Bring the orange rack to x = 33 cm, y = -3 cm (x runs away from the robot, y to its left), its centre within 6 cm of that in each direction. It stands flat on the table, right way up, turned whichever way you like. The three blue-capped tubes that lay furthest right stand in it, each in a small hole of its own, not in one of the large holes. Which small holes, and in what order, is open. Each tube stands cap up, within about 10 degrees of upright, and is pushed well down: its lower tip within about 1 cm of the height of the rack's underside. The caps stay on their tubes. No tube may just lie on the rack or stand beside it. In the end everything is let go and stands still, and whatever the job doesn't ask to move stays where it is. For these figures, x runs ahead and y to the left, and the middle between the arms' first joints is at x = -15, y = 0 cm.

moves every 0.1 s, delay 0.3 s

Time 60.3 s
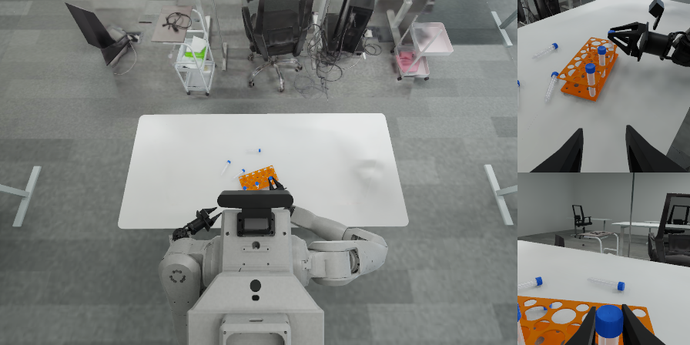C570 R514805353456487589590498544020e619763251 L448785303572537559564500423034e443756168

hold
R501501500500500500523
R501500500500500500523
R500498500500500500516
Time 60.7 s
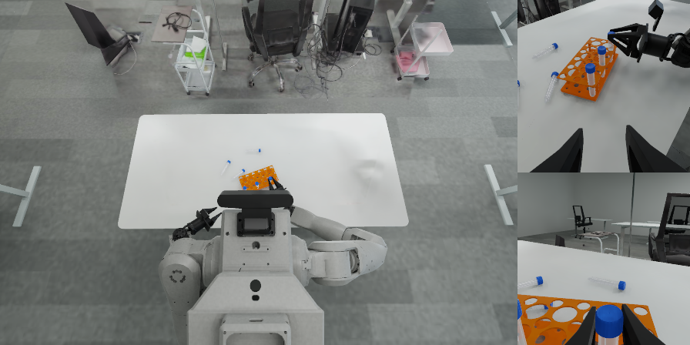C570 R514806353456487589590498544021e618763251 L448785303572537559564500423034e443756168

R500496500
R501488499
R501480498
R504473495
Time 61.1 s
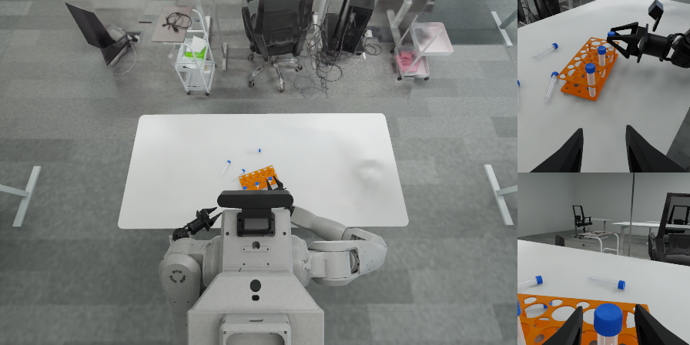C570 R514806353456487589590498544042e619763251 L448785303572537559564500423034e443756168

R509472492
R512472487
R513474482e519482483
R513480480e517483481
